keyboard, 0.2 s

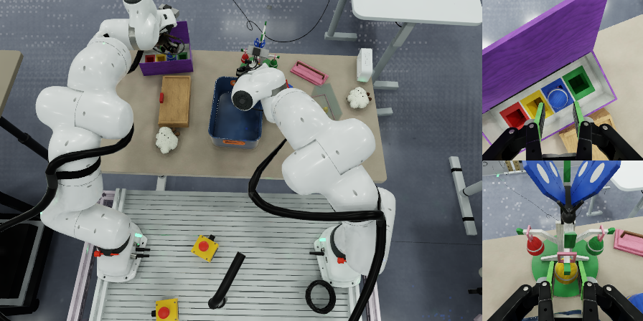R 81 1045 843, 19 52 83, 97 1 -23, 36. L -282 1052 927, 10 97 24, 93 0 -38, 46. Camera 1149, 2 92 39, 100 -2 0

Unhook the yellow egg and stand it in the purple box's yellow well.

R> a1 r7 s4 x1 L> r30 s19 i2 q2 l7 z5
